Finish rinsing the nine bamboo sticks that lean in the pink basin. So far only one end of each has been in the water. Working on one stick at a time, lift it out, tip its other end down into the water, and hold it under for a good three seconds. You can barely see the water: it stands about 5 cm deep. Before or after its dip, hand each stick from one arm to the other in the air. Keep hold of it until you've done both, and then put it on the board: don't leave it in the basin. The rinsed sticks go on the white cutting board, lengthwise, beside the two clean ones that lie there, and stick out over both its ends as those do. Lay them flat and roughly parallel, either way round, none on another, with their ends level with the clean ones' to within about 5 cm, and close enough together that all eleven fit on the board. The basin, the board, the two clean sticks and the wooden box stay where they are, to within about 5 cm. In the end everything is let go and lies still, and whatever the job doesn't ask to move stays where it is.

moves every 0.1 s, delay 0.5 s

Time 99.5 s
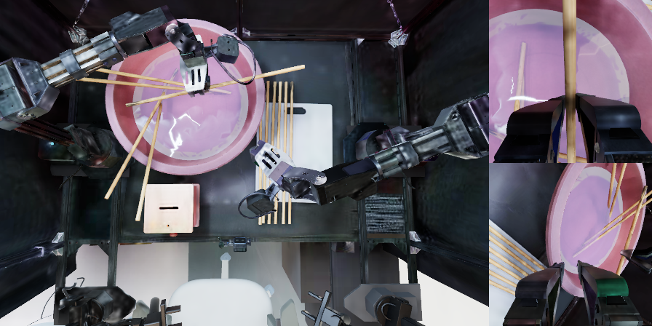C585 R505650270449573545556568453014 L483665314525595481495521598005

R498490498500500504500 L504513502499498493496
R498491498500500503500 L502503504500498496496
R498492497 L502498505
R499494499 L501497505
R500497500 L501495505
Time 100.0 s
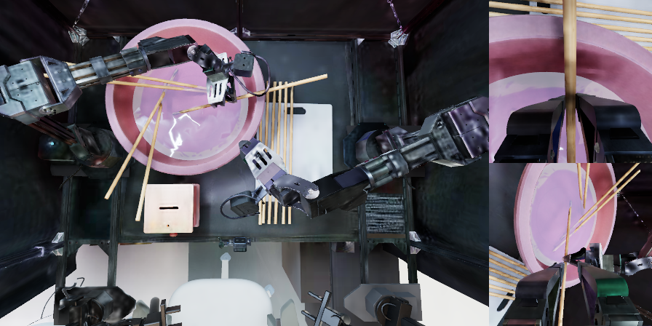C585 R500643272448567553549574454014 L497682312548585476508523597005

R500498500 L501496505
L501496503
L501496502
L501496501
L501496501
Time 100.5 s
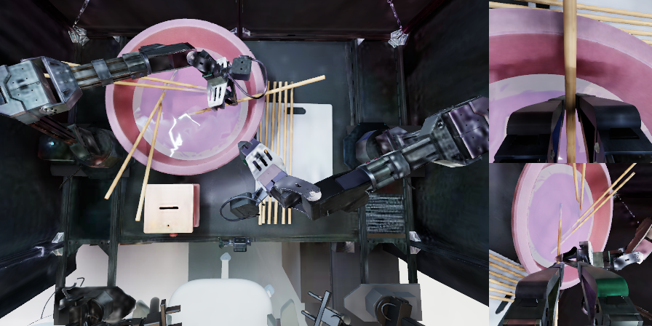C585 R500641271447566553547575454014 L498684312550584477507523597005

L501496501
L501496501
L501497500
L501498500
L501498500
L501498500
L501498500
L500498500
L501498500
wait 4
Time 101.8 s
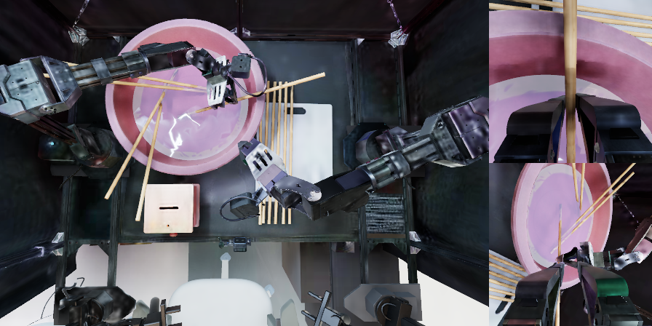C585 R500641272447566553547575454014 L498683313551583477506523597005

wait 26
R500500500500500500536 L497491498496497502496
R500500500499500501536 L495482496492495504496
R500500501500500500523 L493468492486491506496
R500500500500500500505 L493458490483488507496
L497454484482486506496
L502454479481486505496
L508460471481485505496
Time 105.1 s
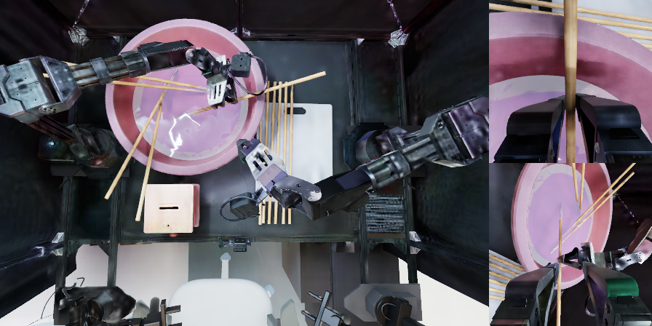C585 R500641271447566553547575454036 L497682312550583476504526597005

L513465464482485506496
R494507506 L513471461482487506496
R488515512 L510475461482488506496
R482525520 L506480469484489505496
R480532525 L503483475486489505496
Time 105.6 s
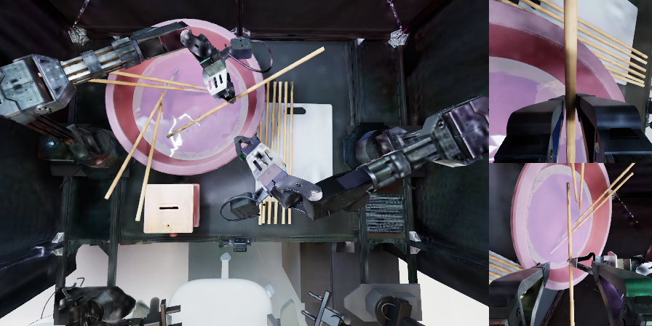C585 R500640271446566553547575453050 L496667307547580463479550584005

R481533525 L501485480489492503496
R482530522 L500487483491495502496
R486526518 L500491487495498500496
R490522515 L499493491
R495515510 L498495493
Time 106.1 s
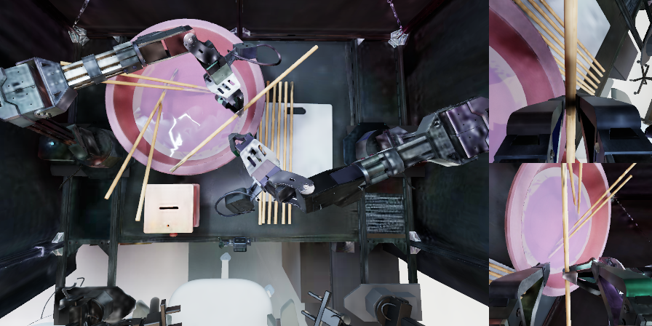C585 R495644274445565552546576454050 L501659294548574453455567560005

R499511507 L498496493
R500509504 L498497493
R501509504 L498497493
R501508504 L498498495
R500506504 L498499497
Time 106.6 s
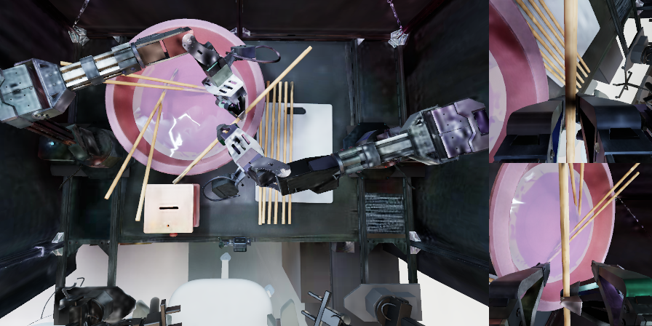C585 R489652281445565552546576454050 L501656291550571450450571550005

R500504502
R500502501
hold
hold
R500500500500500500460
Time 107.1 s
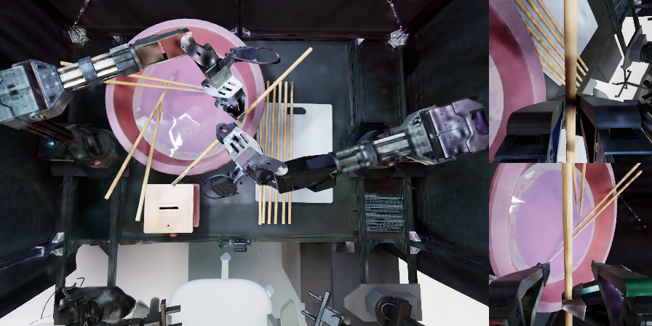C585 R488654282446566552547575454050 L501655290550570449450571550005

R500500500500500500460
R500500500500500500464
R500500500500500500483
R500500500500500500493
R500500501500500500493
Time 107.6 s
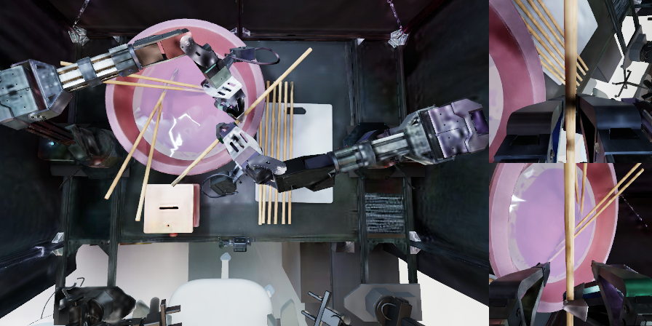C585 R488654282446566552547575453037 L501655289550570449450571550005

R500500501500500500493
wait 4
L501500501500500500524
L501500500500500500524
L500500500500500500518
hold
hold
hold
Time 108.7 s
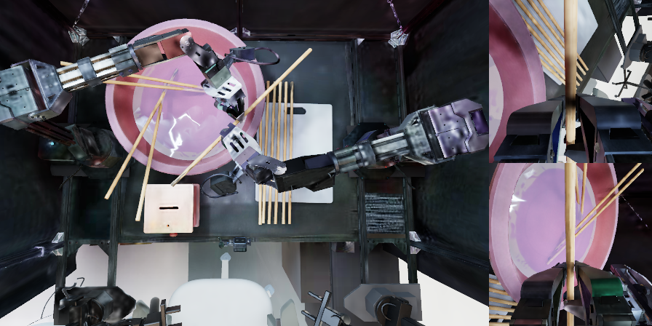C585 R488654282446566552547575453008 L501655289550570449450571550007

hold
L492492507501501501500
L484484515
R511509496497496497493 L466481527504506505500
R521516493495492493493 L452483538508509508500
R538527487492487489493 L444498538511514512500
R550535483489483486493 L444509533513516513500
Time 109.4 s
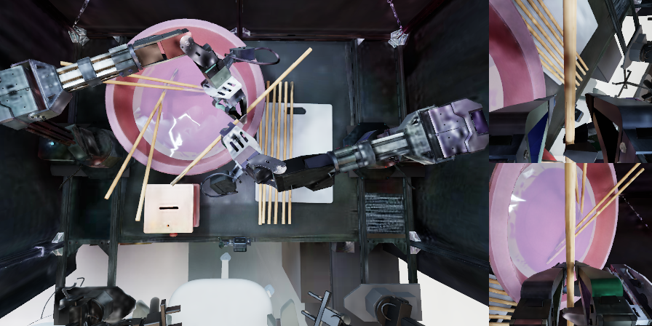C585 R488654283446566552547575453008 L500655289549571449450571550028

R557542479488481483493 L445516530514518513500
R559544478488481483493 L445518530514518514500
R559545477489482482493 L442519534514517514500
R558546477489482481493 L439520536514517515500
R557547477490483479493 L438518540514516515500
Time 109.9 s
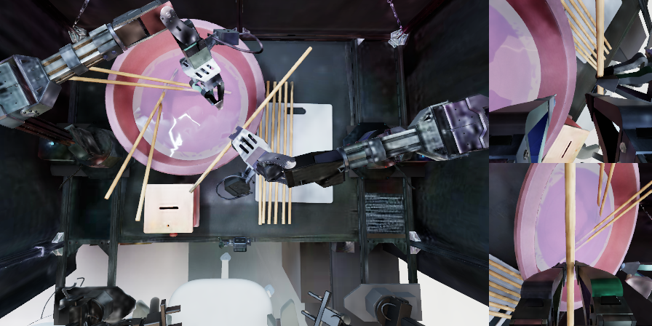C585 R497663280449575542560566456008 L483652299533580450450560563028

R556547477490484479493 L439518541514516515500
R556548477490484478493 L444520539513517515500
R556549478491484477493 L448523536512518515500
R547548481493487480493 L454529532512519515500
R539548485495490483493 L459532530512519514500
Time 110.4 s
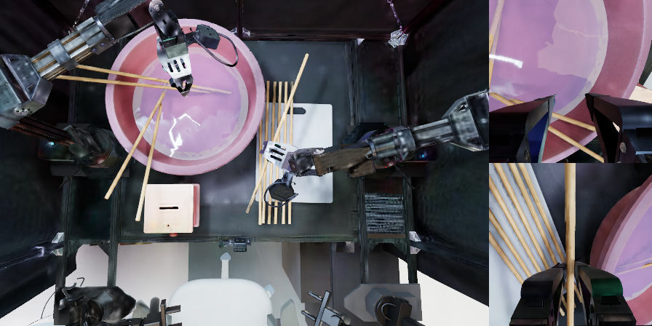C585 R525684270467593515589536474008 L457660314500594466466532588028

R525538489497494489493 L466535525510517512500
R515528492498497493493 L472537521509514510500
R507516494499498496493 L481531513506509507500
R505509496 L488526508503505505500
R505505497 L494516503501502503500
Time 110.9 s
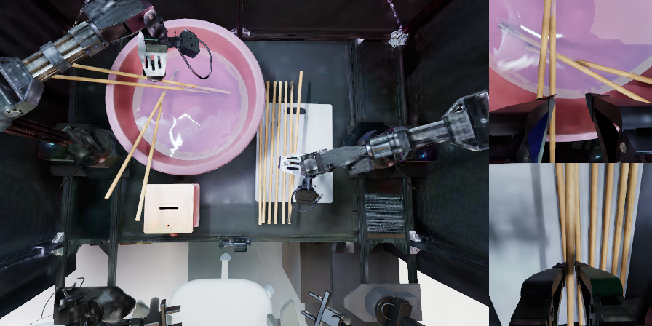C585 R546704263494600500600506493008 L436670328474596488490510599028

R505504497 L496510501
R505504497 L497506501
R503503497 L497505500
R502502498 L497505500
L497505500
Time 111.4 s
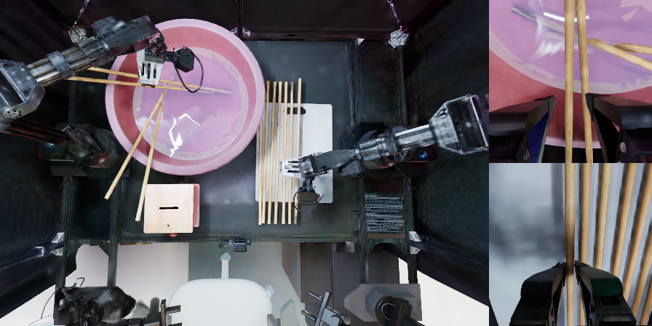C585 R549710262498600499600502495008 L429681334467594500503501600028

L498503500
L499502500
hold
hold
hold
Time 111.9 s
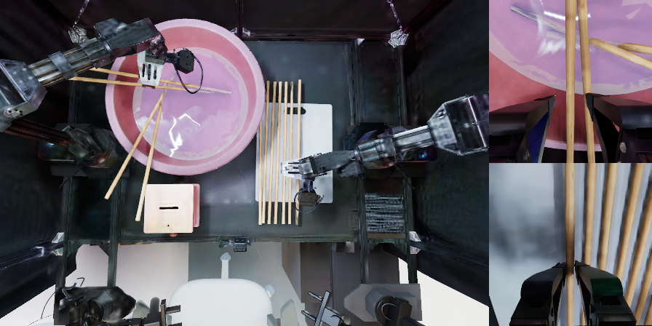C585 R550711261500600499600500496008 L429682334465594500503501600028

hold
R499500500 L499504499
R498500501 L499508499
R497502501 L500511499
R496502500 L500511500
R496503500 L500511500
R496503500 L500512500
R496503500 L500513500
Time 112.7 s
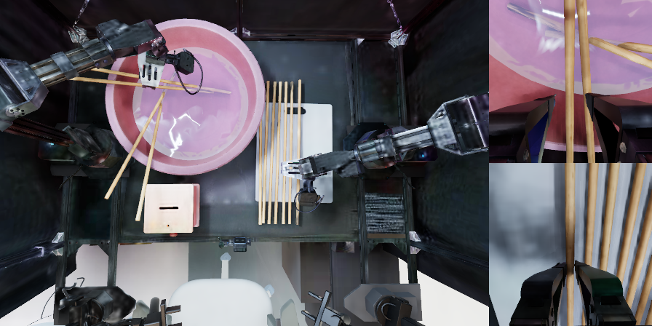C585 R550711261500600499600500496008 L428684333465594500503502600028

R497503500 L500514500
R498502501 L500509500
R499501501 L501507500
L501506500
L501506500
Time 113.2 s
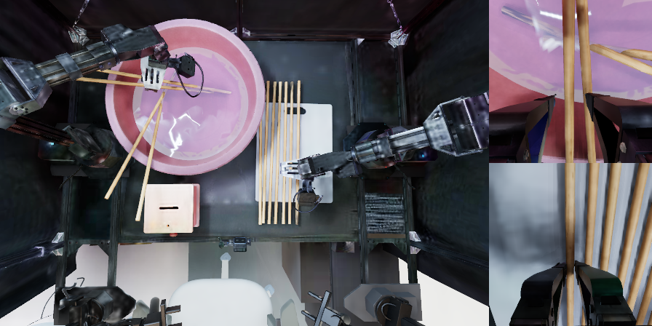C585 R550713261500600499600500496008 L428689333465594500503502600028

L501506501
L501506500
L501506500
L501506500
R499499501500500500514 L501506500500500500472
R499498501500500501507 L501506500500500500472
R500496501 L500505501500500500484
R499494500 L499505501500499500493
R498488501 L500505501500499500493
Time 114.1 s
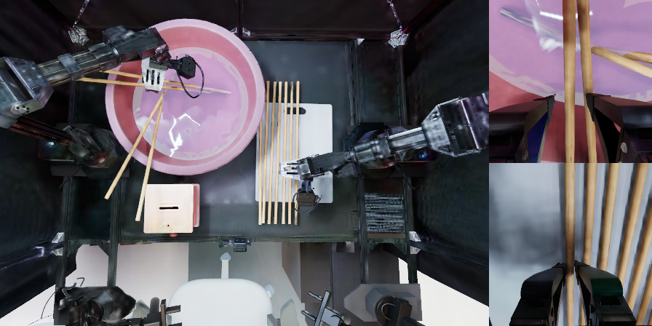C585 R549713261500600499600500496008 L428689334464593500504501600029

R497484501500501501500 L500505501500499500493
R489470502501503505500 L501495500500499499493
R483459502502505508500 L503485498500499497493
R471449504505510513500 L509467495500498494493
R464445505507513517500 L515450494500497491493
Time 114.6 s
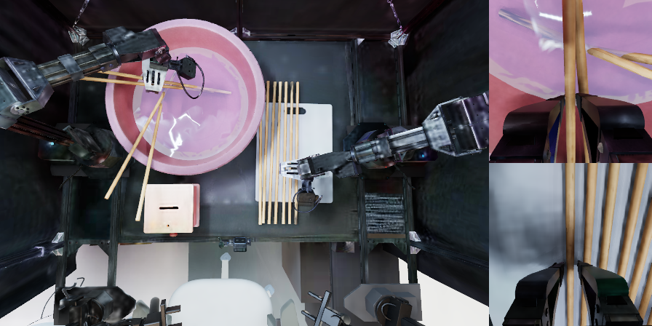C585 R550713261500600499600500496015 L428690333465594500504501600008

R458445505508513520500 L528439493500496486493
R456446505509513521500 L537435490499496483493
R455446506509513521500 L549440488497496480493
R455444506508514521500 L557446487496496478493
R455443507507514521500 L565457488496496477493
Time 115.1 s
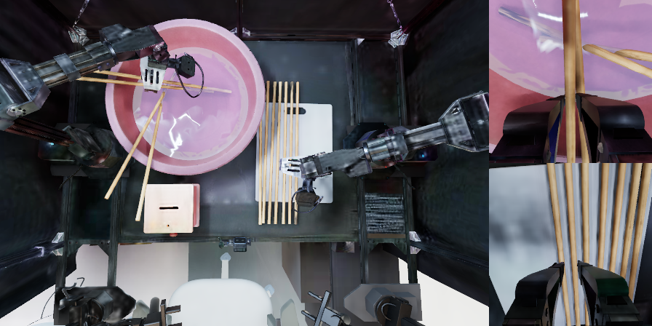C585 R543697263489599505598511485015 L430682332468595498501502600008

R455441507507514522500 L570467488496496477493
R456441507507514521500 L574479489497496478493
R457440506507515521500 L577486490498495478493
R458439507508516521500 L576501491499495479493
R459438507509516520500 L574511492500495480493
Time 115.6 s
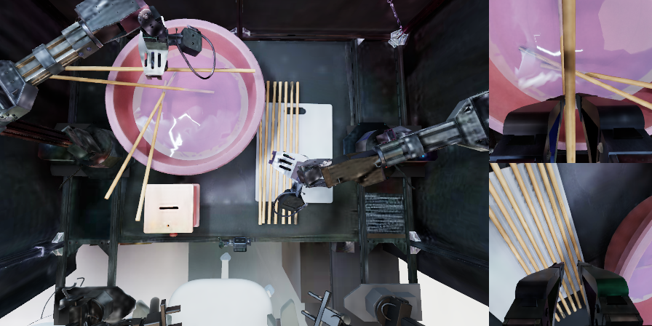C585 R525676267464591522585541467015 L450660328494600492495508600008

R465444506508515516500 L564528493499495479493
R471450506506513513500 L554539493497496477493
R482468503503508508500 L537545493496497479493
R491480501501504506500 L524546494495498481493
R496488499500502504500 L514534497496498485493
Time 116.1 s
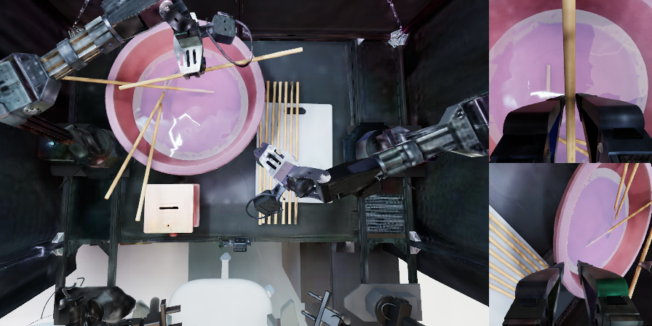C585 R509655270449576540563565456015 L477659325520597489490513599008

R498489499500501504500 L507526501497498488493
R498491498500500503500 L503512503498498493493
R498490498500500503500 L502502503499498496493
R499492499 L502497503500498498493
R500495499 L502496503
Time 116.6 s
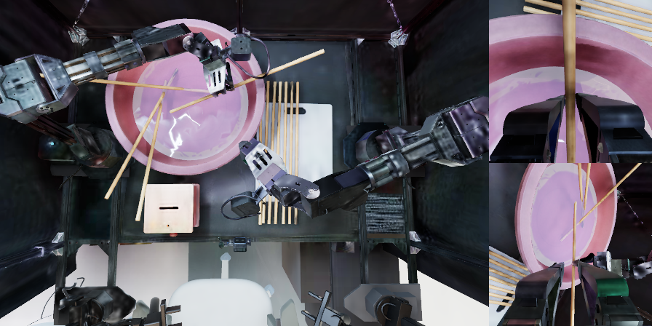C585 R500643272448567552549574454015 L496679320548586486492521597008

R500497500 L501496503
R500498500 L501496502
L501497502
L501496501
L501496501
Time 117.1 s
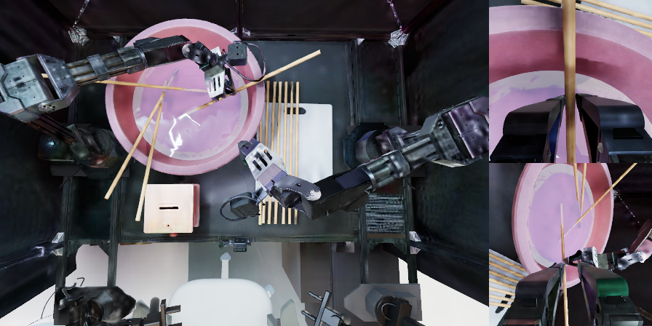C585 R500641272447566553547575454015 L496683321553584485492523597008

L500497501
L500497501
L500497501
L500498500
L500498500
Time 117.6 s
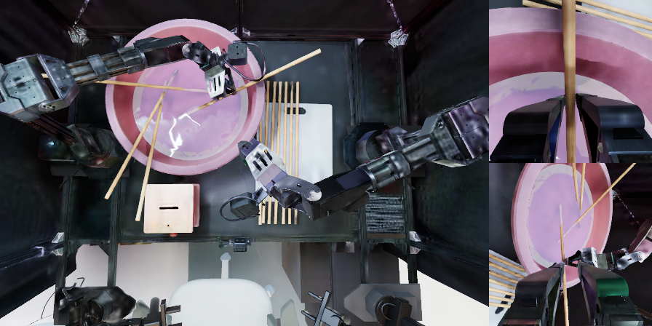C585 R500641271447566553547575454015 L497683321554583486491523597008

L500498500
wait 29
R500499500500500501536 L500491495495498502493
R500500500500500500536 L500483490490495504493
R500500500500500500522 L503468482484492506493
L505457476480491507493
L508451465477491508493
L511447457476491507493
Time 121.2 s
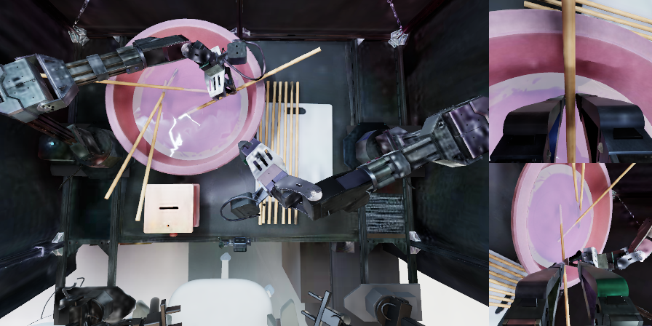C585 R500641272446566553547575454027 L496682321553583485490524596008

R494508507 L511456450476490506493
R488515512 L510466448476490506493
R483524519 L507476454479490505493
R480533525 L506481459482491504493
R480533524 L505486468486493502493
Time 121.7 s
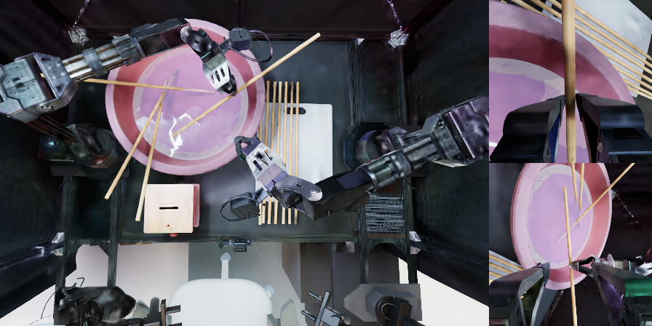C585 R500641272446566553547575454049 L497665311548582467469550580008

R481532522 L502492475489494502493
R486527518 L501497484494497501493
R489522514 L500499490
R495516509 L500500494
R498512506 L500501494
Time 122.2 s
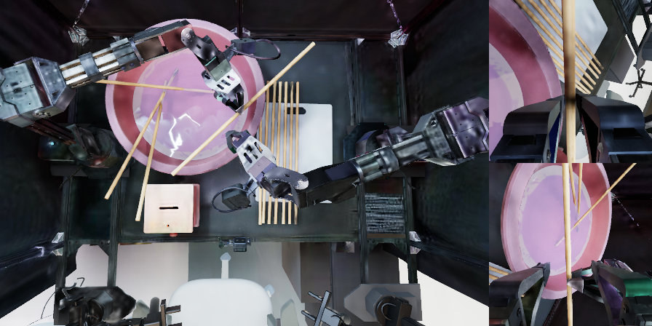C585 R494646276445565552546576454049 L500656294548574453453568557008

R500509504 L501501494
R500509504 L500501495
R500508504 L500501495
R500508504 L500501498
R500507503
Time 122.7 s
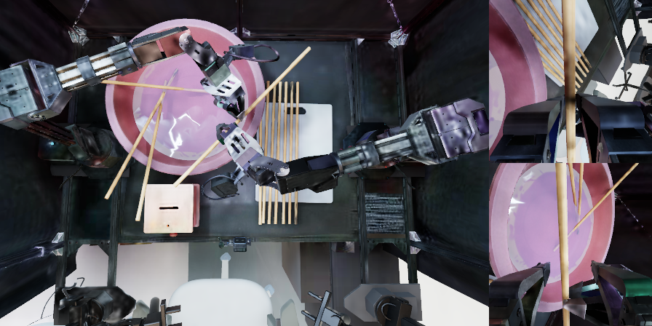C585 R488652282445565552546576454049 L501654291550571450450571550008

R501504502
R500503501
hold
hold
R500500500500500500460
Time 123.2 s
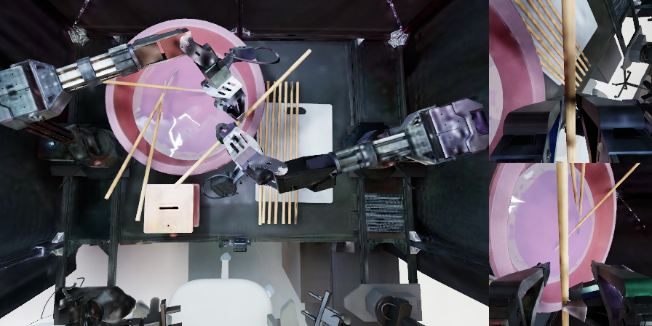C585 R488654282446566552546575454049 L501654289550571450450571550008

R500500500500500500460
R500500500500500500464
R501500500500500500484
R500497502500500501493
R500497501500500501494
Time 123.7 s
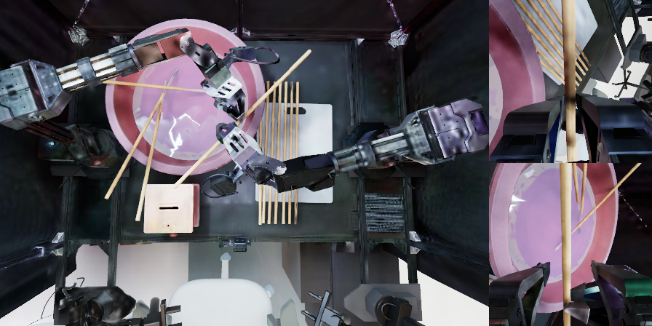C585 R488655282446566553547575454036 L501654289550571449450571550008

R500497501500500501494
R500497501
R500497501
R500497501
R500497500
R500497501
R500497501
R500497501
hold
R500498501 L500500499500500500531
R500498501 L500500499500500500531
L500501500500500500523
R500503496 L499501501500500500505
R500503496 L499501502
R500503496 L499501502
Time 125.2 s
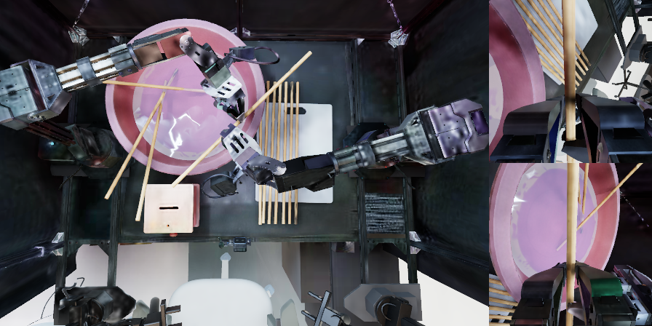C585 R488655283446566552546575453007 L501654289550570450450571550015

R500503496
R499503496 L491493509500501501500
R499502497 L483484515501501502500
R510508494498496496494 L465483529504504506500
R521515493497493493494 L452482537507507509500
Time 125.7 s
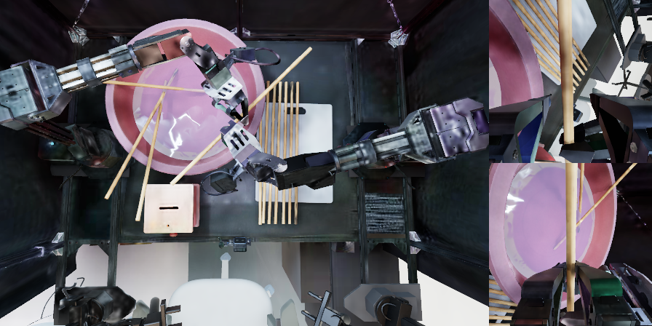C585 R488654284446565553546576453007 L501654289550570449451571550037

R538525488494488489494 L445496537510511513500
R549531484491484487494 L444509533512513515500
R555537481489483485494 L444517529512516515500
R557540481488484485494 L444520527512517515500
R557542482489485484494 L442523528512518515500
